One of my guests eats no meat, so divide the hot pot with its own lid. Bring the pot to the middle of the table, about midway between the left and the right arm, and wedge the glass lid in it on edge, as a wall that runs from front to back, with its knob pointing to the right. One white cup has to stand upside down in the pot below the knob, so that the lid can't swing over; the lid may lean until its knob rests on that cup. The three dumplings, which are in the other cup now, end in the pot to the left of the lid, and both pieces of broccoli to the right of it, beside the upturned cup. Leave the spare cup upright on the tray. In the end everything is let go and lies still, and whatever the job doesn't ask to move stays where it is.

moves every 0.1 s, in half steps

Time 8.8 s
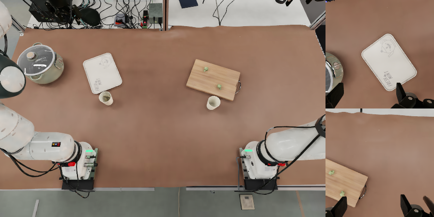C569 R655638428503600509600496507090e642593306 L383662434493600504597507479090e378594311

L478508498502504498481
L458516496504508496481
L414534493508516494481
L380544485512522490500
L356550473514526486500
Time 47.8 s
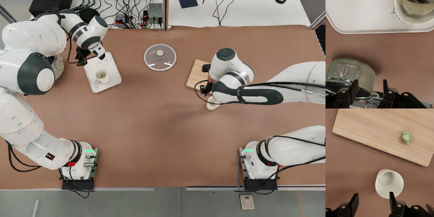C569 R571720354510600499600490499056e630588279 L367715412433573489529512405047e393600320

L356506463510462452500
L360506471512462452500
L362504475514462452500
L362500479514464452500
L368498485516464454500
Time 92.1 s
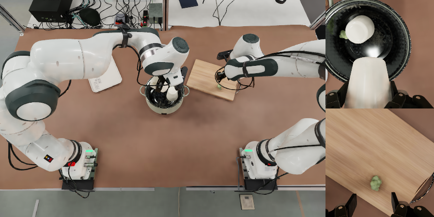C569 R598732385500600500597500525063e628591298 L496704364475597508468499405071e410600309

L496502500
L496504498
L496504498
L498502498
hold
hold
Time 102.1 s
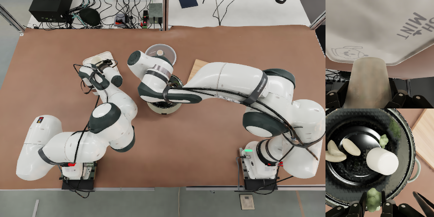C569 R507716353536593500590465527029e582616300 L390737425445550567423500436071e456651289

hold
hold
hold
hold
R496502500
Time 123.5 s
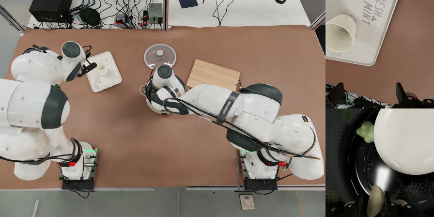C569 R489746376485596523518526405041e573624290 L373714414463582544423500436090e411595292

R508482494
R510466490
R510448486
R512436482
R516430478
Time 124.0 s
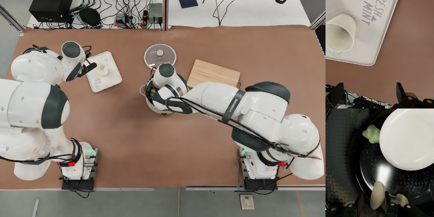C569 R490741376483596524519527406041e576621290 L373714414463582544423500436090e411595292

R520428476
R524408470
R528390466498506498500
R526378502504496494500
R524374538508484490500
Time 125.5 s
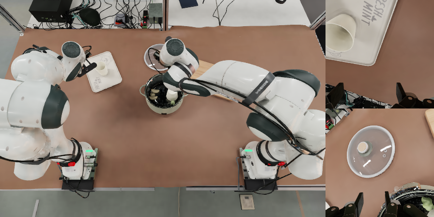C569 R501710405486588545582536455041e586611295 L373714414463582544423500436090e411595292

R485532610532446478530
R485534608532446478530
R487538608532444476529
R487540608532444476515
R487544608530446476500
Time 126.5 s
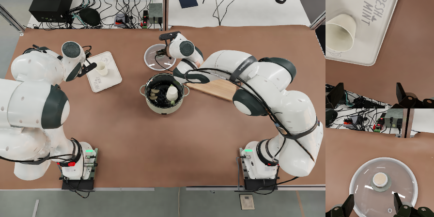C569 R503720435470575559594512532070e586624317 L373714414463582544423500436090e411595292

R489550586522460484500
R489544574518470488500
R486532552512484494500
R484526536506492498500
R484522524
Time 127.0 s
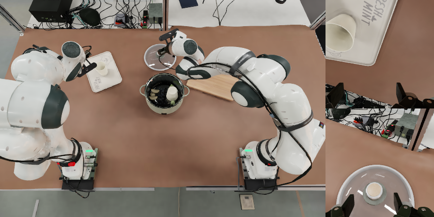C569 R503725444464571560586500551070e589631326 L373714414463582544423500436090e411595292

R486520518
R492522520
R496524522
R496522520
R494514518
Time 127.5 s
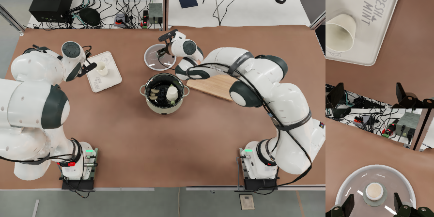C569 R502727446464571560586500551070e589634328 L373714414463582544423500436090e411595292

R494504512
R494496504
R496494498
R500494496
R502496494
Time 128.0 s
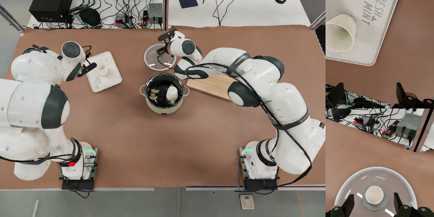C569 R501728448464571561586500552070e588636329 L373714414463582544423500436090e411595292

R504498494
R504498494
R504498494
R504498494
R504498494
R504498494
R492520504
R480540512
R470570528
R460594546
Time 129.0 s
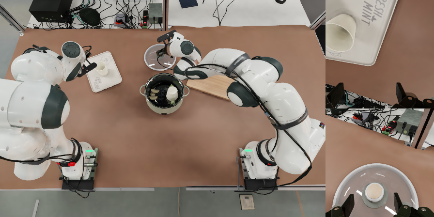C569 R501730447465573559586499551070e588637329 L373714414463582544423500436090e411595292

R458594552
R462586556504500506500
R468566550504502508500
R472548544504502508500
R476528532504502506500
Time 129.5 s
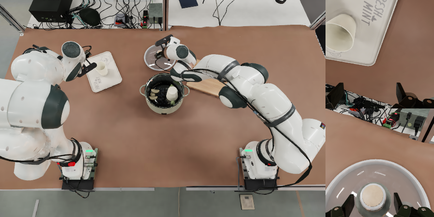C569 R497745453466572560586498551070e586655334 L373714414463582544423500436090e411595292

R478516522502502506500
R482508516502502506500
R486506512500502506500
R490508510500502506500
R490510510500502506500
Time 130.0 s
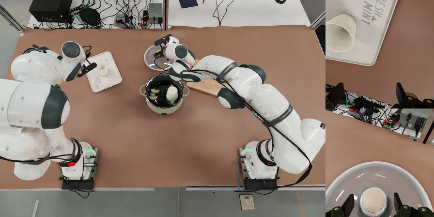C569 R496745454466572560586498551070e586658334 L373714414463582544423500436090e411595292

R490510508500500506460
R492508508502498504460
R494504506502498502460
R500504504502498500460
R500506500502498500460
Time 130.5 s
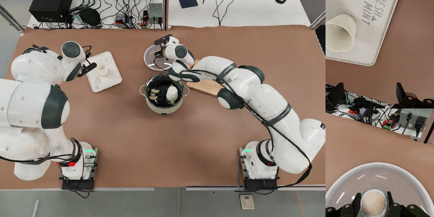C569 R495746455465571560587501550048e586660335 L373714414463582544423500436090e411595292

R500506500502498500460
R500506500502498500460
R500506500
R500506500
R500506500
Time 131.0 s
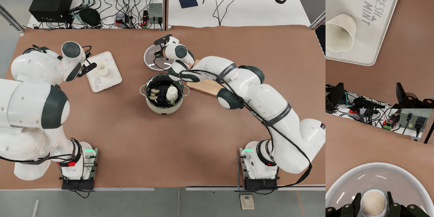C569 R495746455464571560587501550048e586660335 L373714414463582544423500436090e411595292

R500506500
R500506500
R500506500
R500506500
R500504500
R500482502
R500460506
R500424506500500500490
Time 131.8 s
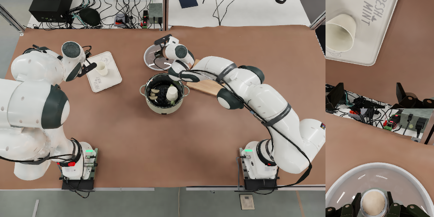C569 R495746456464571560586500551048e586661335 L373714414463582544423500436090e411595292

R500386508496504502490
R504338494486516508490
R506298478474526514490
R512268450460536518490
R517258424452542522490
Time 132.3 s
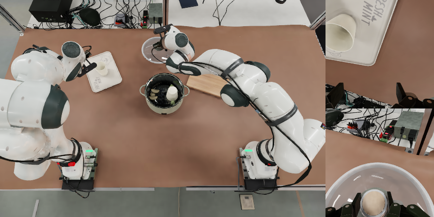C569 R493725458465573559590511541048e588650334 L373714414463582544423500436090e411595292

R525276400446546524490
R533300384442548524490
R539340372442550524490
R541368366442550524490
R541398360442552526490
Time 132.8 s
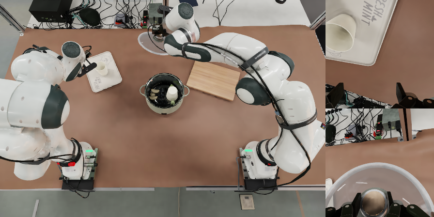C569 R495697446466583545593535508048e593628327 L373714414463582544423500436090e411595292

R541414356442552526490
R543428350444552526490
R545436346444550526490
R547444340442550526490
R549450334442550524490
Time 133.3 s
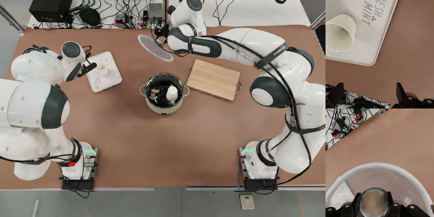C569 R498693430461587529582548467048e598615320 L373714414463582544423500436090e411595292

R551452332442550524490
R553454330442550524490
R553456328442548526490
R553456328442548526490
R553454330444548526490
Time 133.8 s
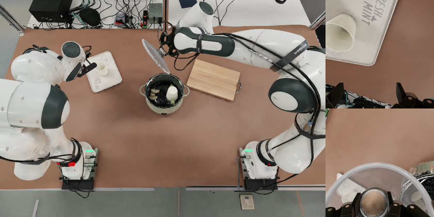C569 R502694410452587514558543431048e605605312 L373714414463582544423500436090e411595292

R553454332444550526490
R553452332446550526490
R553454332446548528490
R553454332446548528490
R555454332446546528490
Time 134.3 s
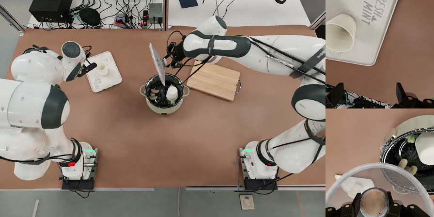C569 R506694391439579505525526407048e613597303 L373714414463582544423500436090e411595292

R553452340450544524490
R549452348452538522490
R543450368462530518490
R537448384468524516490
R529446408478514512490
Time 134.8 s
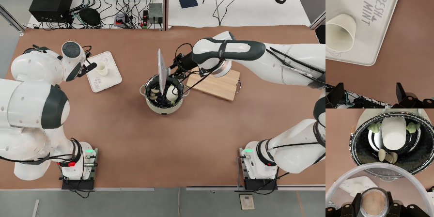C569 R511695377432573503502506400048e619592295 L373714414463582544423500436090e411595292

R523446424484508510490
R517446434488502508490
R514446440490500508490
R512446440490500508490
R512446440492500508490
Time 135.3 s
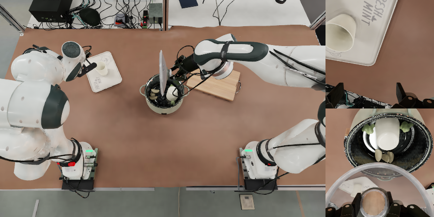C569 R512695375431573503499503400048e621592293 L373714414463582544423500436090e411595292

R512444444494498506490
R512444458498498506490
R510444476500498506490
R508448492504500506490
R502458504504500504490
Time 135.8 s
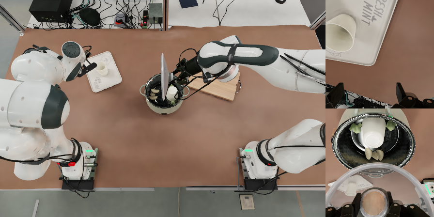C569 R513692367430572499499498400048e625589288 L373714414463582544423500436090e411595292

R500474508
R498490508
R498502508
R496508506
R496508506
R496508506
R496508506
R496508506
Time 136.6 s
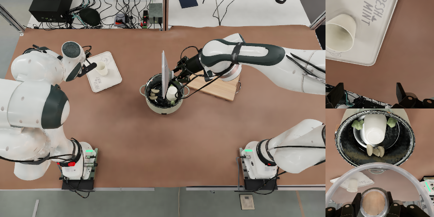C569 R514688367429570501499500400048e627589286 L373714414463582544423500436090e411595292

R496506506
R494504506
R494500506
R494498506
R496496504
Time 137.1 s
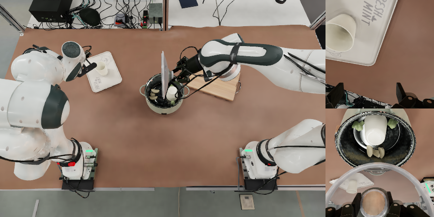C569 R513689368430571500499500400048e626589287 L373714414463582544423500436090e411595292

R498498504
hold
hold
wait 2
R500522498500500496490
R498544496500500492490
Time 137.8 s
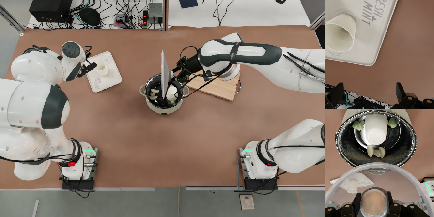C569 R513689368430571500499500400048e626589287 L373714414463582544423500436090e411595292

R498578496502500490490
R496604498502500492490
R496610498502500494490
R494604500
R492578502
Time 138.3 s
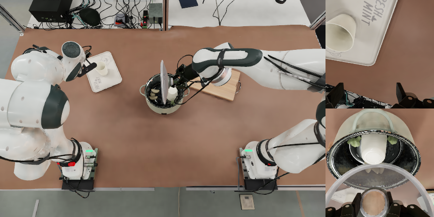C569 R514705367434575499500498400048e619592294 L373714414463582544423500436090e411595292

R490556504506500504490
R490538504506502504490
R492532502506502504490
R492530500504502504490
R490530498504500504490
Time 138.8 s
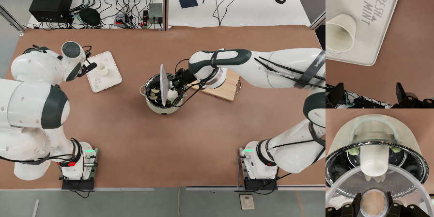C569 R513716368434575499500498400048e615595299 L373714414463582544423500436090e411595292

R486526500504500504490
R482526500504502504490
R484522502
R486522504
R488522504
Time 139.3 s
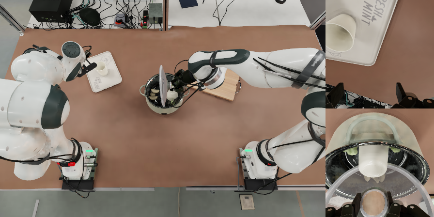C569 R512716367433575499500498400048e614595299 L373714414463582544423500436090e411595292

R488522504
R496516504504502502519
R504508504504502502519
R504508504504502502519
R504510502504502500512
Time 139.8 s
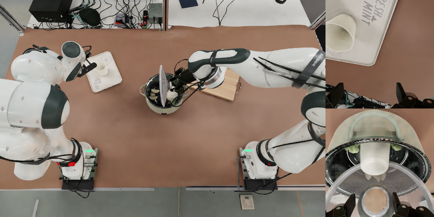C569 R512715368433574499500499400067e614595299 L373714414463582544423500436090e411595292

R508516498
R510520494
R520508492
R530498492
R540486492
R550474490
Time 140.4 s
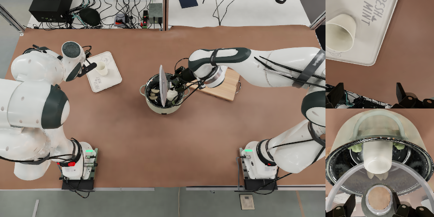C569 R512715370433574500499499400067e614595300 L373714414463582544423500436090e411595292

R582448483
R612426481
R642406475
R662394467
R648408461
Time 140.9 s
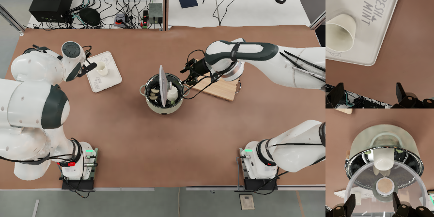C569 R529700373432574502499501400067e626590289 L373714414463582544423500436090e411595292

R626426457
R584462455
R550490460
R530508466
R520516472
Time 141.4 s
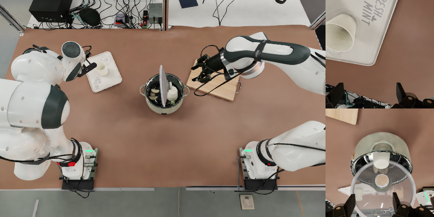C569 R540691371432573502498502400067e636587279 L373714414463582544423500436090e411595292

R518514474
R518512476
R514508480
R510502484
R506496490
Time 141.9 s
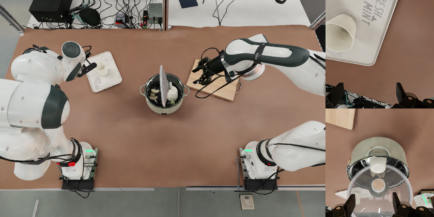C569 R542693368433575501499500400067e637587278 L373714414463582544423500436090e411595292

R504494494
R502494498
hold
hold
R496502502
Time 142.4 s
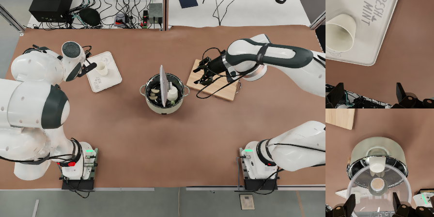C569 R542692367433574501499500400067e638587277 L373714414463582544423500436090e411595292

R496502500
R496502500
R498502502
R498502504
R498504504
R498504504
R498502502
R498502504
R498502504
R498504504
R498502504
R498502504
R498502504
R498502504
R498502504
R498502504
R498502504
R498502504
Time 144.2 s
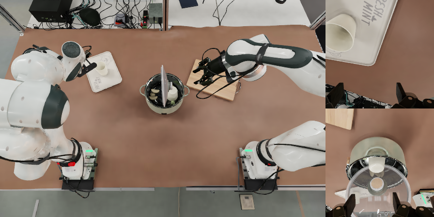C569 R542693367433574500499500400067e638587277 L373714414463582544423500436090e411595292

R498500504
hold
hold
hold
hold
